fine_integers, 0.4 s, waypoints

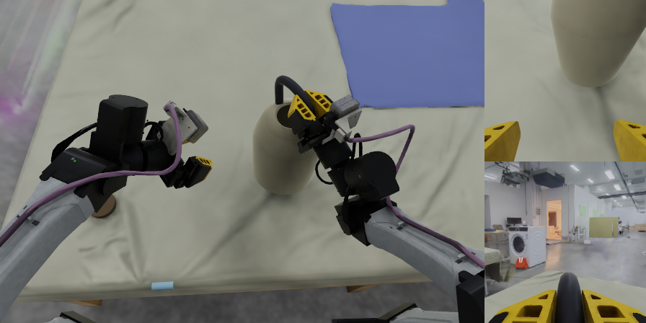R 391 -117 344, 82 47 33, 49 -87 0, 18. L 335 84 254, 44 -66 -61, -83 -56 2, 67. Camera 5 13 822, 47 -3 -88, -2 -100 2
39149,-11723,34377,-15570,-4169,-21963,1795,33501,8432,25408,22040,-11513,10796,6674

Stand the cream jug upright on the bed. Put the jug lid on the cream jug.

39066,-11812,31356,-16059,-4283,-21657,0,32108,14887,22817,22016,-11293,11117,7082
